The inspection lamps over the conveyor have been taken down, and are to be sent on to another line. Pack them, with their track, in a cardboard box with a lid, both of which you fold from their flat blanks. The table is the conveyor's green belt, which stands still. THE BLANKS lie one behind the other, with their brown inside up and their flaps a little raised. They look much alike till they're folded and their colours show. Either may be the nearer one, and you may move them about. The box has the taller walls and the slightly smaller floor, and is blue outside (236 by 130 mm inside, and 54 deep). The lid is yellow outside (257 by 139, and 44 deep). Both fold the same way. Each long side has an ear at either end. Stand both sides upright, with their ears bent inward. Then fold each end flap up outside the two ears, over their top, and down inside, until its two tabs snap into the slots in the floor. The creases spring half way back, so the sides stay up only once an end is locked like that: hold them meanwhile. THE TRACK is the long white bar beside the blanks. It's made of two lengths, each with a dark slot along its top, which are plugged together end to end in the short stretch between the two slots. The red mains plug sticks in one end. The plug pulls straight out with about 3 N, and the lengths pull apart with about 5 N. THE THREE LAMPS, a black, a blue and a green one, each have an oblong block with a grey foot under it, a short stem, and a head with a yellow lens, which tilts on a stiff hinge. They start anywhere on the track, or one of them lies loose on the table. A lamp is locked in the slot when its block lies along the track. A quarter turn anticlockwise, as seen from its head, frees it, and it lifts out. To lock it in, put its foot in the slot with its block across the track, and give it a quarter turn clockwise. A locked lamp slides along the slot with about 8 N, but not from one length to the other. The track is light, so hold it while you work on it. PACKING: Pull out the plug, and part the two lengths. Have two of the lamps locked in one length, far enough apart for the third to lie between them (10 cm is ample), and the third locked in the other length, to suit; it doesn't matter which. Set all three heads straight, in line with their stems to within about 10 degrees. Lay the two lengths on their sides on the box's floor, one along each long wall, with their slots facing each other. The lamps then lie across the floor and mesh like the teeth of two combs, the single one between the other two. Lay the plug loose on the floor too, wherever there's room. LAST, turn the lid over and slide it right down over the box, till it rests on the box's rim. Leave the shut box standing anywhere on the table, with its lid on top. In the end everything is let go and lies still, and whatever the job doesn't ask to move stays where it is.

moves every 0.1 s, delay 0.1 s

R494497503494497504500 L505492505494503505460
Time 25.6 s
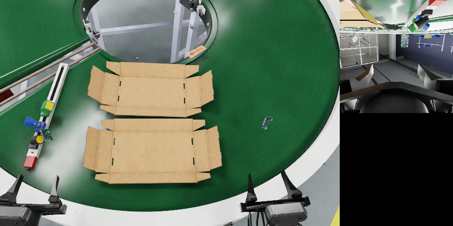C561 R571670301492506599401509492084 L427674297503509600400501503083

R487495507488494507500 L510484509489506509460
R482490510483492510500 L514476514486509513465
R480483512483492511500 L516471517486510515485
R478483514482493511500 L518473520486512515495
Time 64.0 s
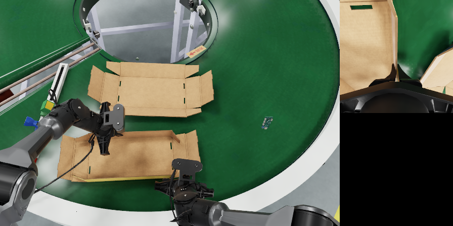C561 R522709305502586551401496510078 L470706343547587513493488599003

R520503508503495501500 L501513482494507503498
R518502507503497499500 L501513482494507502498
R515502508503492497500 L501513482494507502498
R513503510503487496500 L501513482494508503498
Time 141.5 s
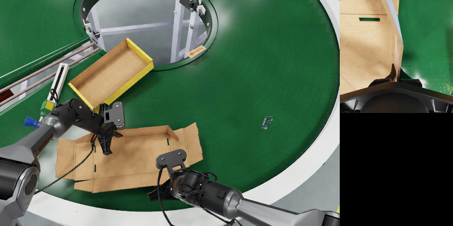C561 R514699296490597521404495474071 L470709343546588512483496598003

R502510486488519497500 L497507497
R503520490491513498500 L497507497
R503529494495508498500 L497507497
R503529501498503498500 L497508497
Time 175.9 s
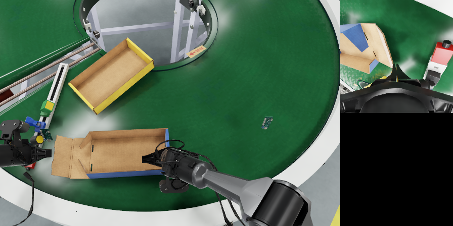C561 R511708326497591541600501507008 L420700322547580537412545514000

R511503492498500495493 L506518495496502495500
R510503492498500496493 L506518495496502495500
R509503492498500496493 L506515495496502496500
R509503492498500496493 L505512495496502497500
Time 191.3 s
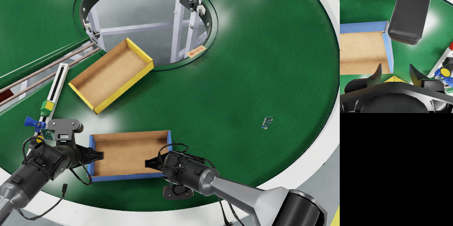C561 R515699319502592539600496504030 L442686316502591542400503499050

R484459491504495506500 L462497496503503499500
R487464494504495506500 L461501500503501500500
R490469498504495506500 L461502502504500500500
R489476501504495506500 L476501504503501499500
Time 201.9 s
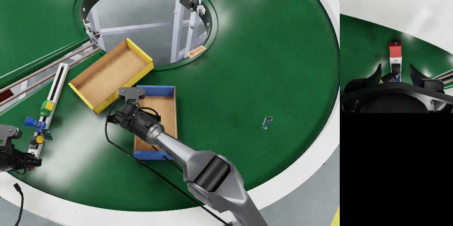C561 R483706355499590543400500498007 L402698319503590544401498510050

R478463510512495510529 L503499506501499497500
R478462510512495510518 L502499505501498497500
R478461510511495510500 L502499506501498497500
R479453505511495510500 L502499506501499497500
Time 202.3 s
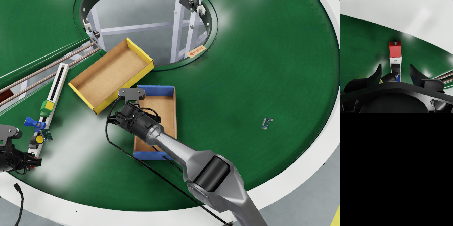C561 R483707355499590543400500498030 L402698319503590544401498510050

R480445500511495510500 L502499506501499497500
R484444495510496508500 L502499505501499497500
R487444491508496506500 L502499506501499497500
R486450494508496507500 L502499506501499497500
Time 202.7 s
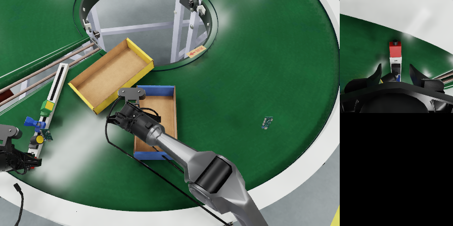C561 R483704353500591542400501498030 L402698319503590544401498510050

R488453495508497506500 L503499506501499497500
R488455495508497506500 L503499506501499497500
R488455494508497506500 L502499506501499497500
R486456497508497507500 L502499505501498497500
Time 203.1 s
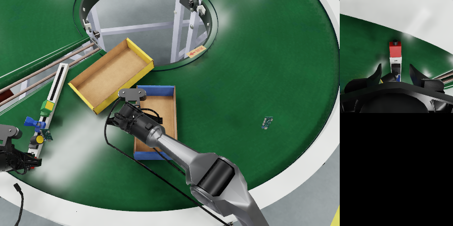C561 R485701349504592540400505499030 L402698319503590544401498510050

R486457498509497508500 L502499506501498497500
R487457499509497508500 L502499506501499497500
R487456498509497508500 L502499506501499497500
R487457497509497508500 L502499506501499497500
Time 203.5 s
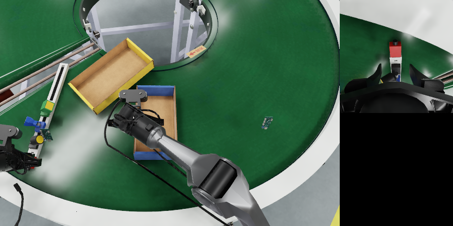C561 R486700348505592539400506500030 L402698319503590544401498510050

R487459498509497508500 L502499505501499497500
R485461501509496508500 L502499506501499497500
R485462503510496508500 L503499506501499497500
R485462504510496508500 L503499506501499497500
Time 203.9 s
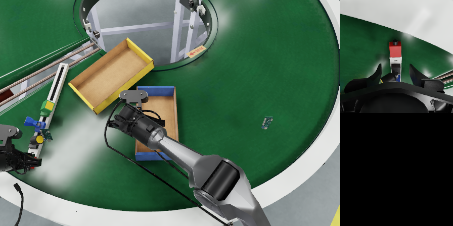C561 R487699347506592539400506500030 L402698319503590544401498510050

R484462504510496508500 L502499506501498497500
R484462504510496508500 L502499505501498497500
R484462504510496508500 L502499506501499497500
R484462505510496508500 L502499506501499497500
R484462505510496508500 L502499506501499497500
R484462505510496508500 L502499506501498497500
R484462505510496508500 L502499506501498497500
R484462505510496508500 L502499505501498497500
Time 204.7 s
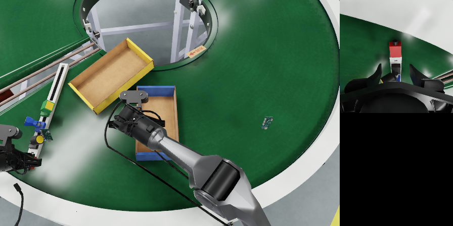C561 R487698346505592539400506500030 L402698319503590544401498510050

R485467505509497508500 L502499505501499497500
R488477506507498506500 L502499506501499497500
R493488505504499504500 L502499506501499497500
R495494504503499503500 L503499506501499497500
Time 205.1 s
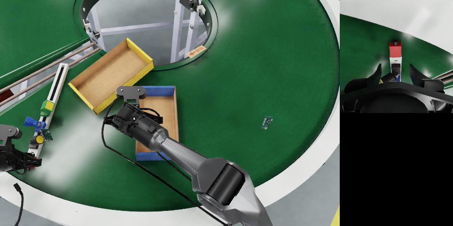C561 R484691347500590544400501498030 L402698319503590544401498510050

R496495503502499502500 L503499506501498497500
R496495503502499502500 L502499506501498497500
R496495503502499502500 L502499506501499497500
R496495503502499502500 L502499505501499497500
R496495503502499502500 L502499505501499497500
R496496503502499502500 L502499506501499497500
R497497502 L503499506501499497500
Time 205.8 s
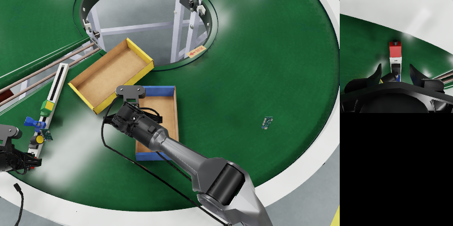C561 R484691347499589545400500498030 L402698319503590544401498510050

R498498501 L503499506501499497500
R499498501 L502499506501499497500
L502499505501499497500
L502499505501499497500
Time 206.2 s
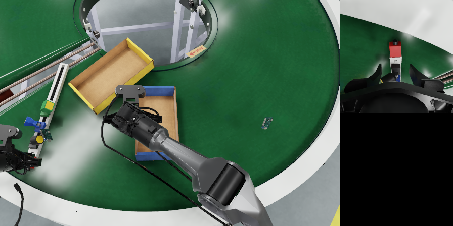C561 R483690347498589546400499497030 L402698319503590544401498510050

L503499506501499497500
R511492493497502503520 L504503509501498496500
R521485486494505506520 L505507513501497495500
R530481481491507508509 L505511516502497494500
R523487486492506507500 L506508514502497495500
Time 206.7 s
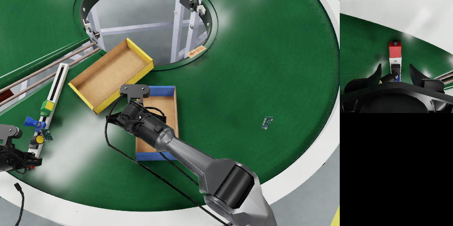C561 R489685344496590542400495501049 L402700320503590544400499509050

R525494484490507507500 L506509513502498496500
R529501479488508507500 L506512511501499497500
R533503476487509507500 L506515511500499497500
R534507476486510507500 L506517510500499496500
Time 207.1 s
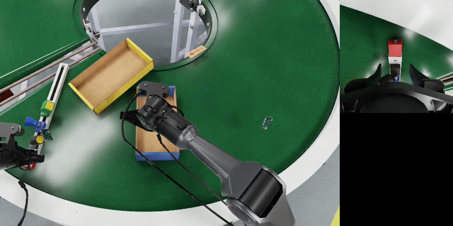C561 R499681339493594534401488511049 L402703323503589545400499508050

R533511476484511507500 L507517510500499496500
R529515477484510506500 L507516509500499497500
R529517476484512507500 L507517509500499497500
R531517474483513507500 L507518509499499497500
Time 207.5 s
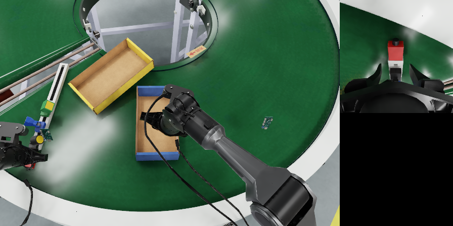C561 R512681332490597522405484527049 L403708325504589545400500508050

R526516477485511507500 L506516508499500497500
R526516477484512508500 L506511506500499497500
R527516475482514508500 L505506504500499497500
R520515479484511507500 L505503503500499497500
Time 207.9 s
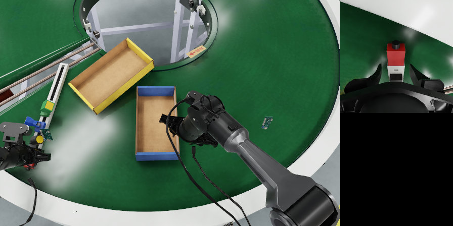C561 R522682328486598514410481540049 L403711327504589545400500508050

R521516477484513508500 L506503502500499497460
R525517472483515510500 L505502502500499497460
R529517470482518512500 L502490507502498498465
R527516471482520514500 L498478513505497499473
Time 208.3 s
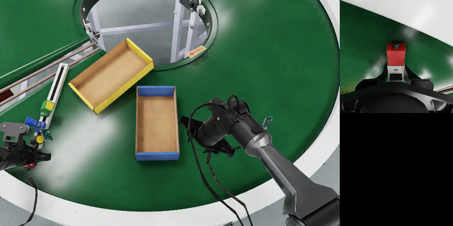C561 R533683322480598507420480557049 L403711327504589545400500508028

R523515473483520515500 L498471513506497499473
R521515475483520516500 L500466513507498499473
R516515477485519515500 L500458508509498498490
R511514479485517515500 L500451503510498498490
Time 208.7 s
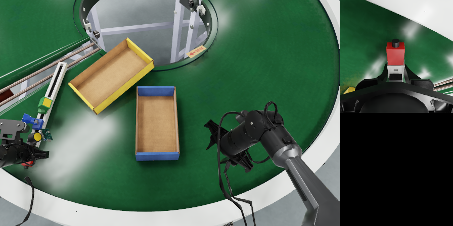C561 R544684317470595504438477575049 L403705327503588547400499508028

R506513482486514514500 L500451502510498497490
R505514483486514515500 L500449501511500500490
R505515483486516517500 L501448500512503502490
R501513485488513516500 L501455501511504503490
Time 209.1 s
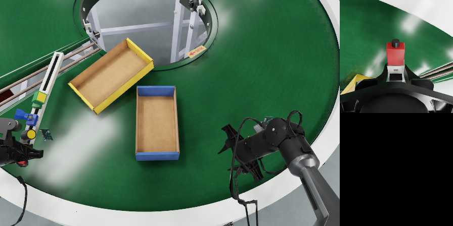C561 R551686313462592505454477586049 L403692324503585553401498510028

R501513486489515517500 L507459500511509505490
R502513486489517520500 L514460498512513506490
R503514486489519522500 L523466497511518506490
R502513487491520524500 L530474496509520504490
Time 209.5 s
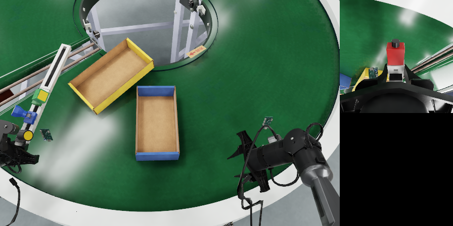C561 R557689310454588508472477593049 L406682321504581559404487524028

R501511489492520525500 L535483496506521502490
R500509490493520526500 L539488496504522500490
R494505494494514522500 L541490497503522499490
R488502497495507518500 L541490497503522498490
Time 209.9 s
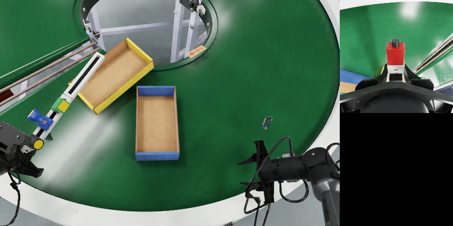C561 R563692306445582517495476597049 L416680317513581557415480549028

R485499500495503515500 L541491497503522497490
R484499500495502515500 L542491496503523497490
R484499500494502514500 L542493496502523496490
R484499500494502514500 L543494495501523494490
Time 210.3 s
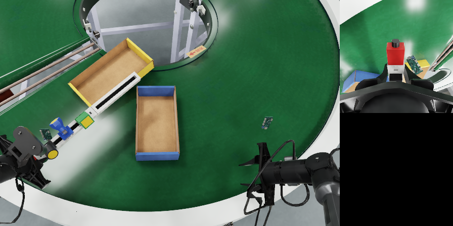C561 R563692307444581518496475597049 L426680314524582551432476570028

R484499500494502514500 L543497494499524493490
R485499500494502514500 L543500493497524492490
R485499500494502514500 L543504493494524490490
R484499500494502514500 L542506492491524489490
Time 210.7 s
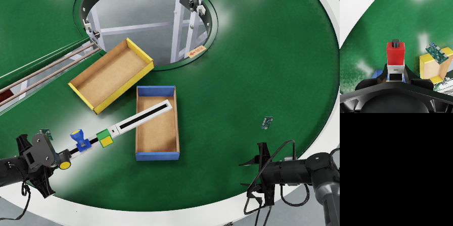C561 R563692307444581518496475597049 L436682310536584540454479586028

R484499500494502514500 L542507492489523488490
R485500500494502514500 L542507491489523488490
R484500500494502514500 L541507490487523487490
R484499500494502514500 L540507487486523487490
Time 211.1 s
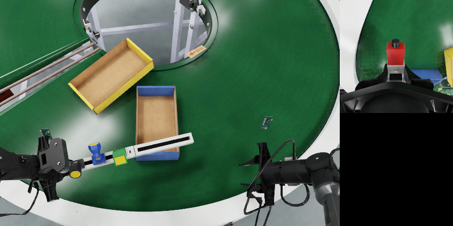C561 R563692307444581518496475597049 L444688307546587520477490597028

R485500500494502514500 L542512487486519488490
R485500500494502514500 L543518486487515489490
R484499500494502514500 L537512489490509490490
R484499500494502514500 L528519492492503493490
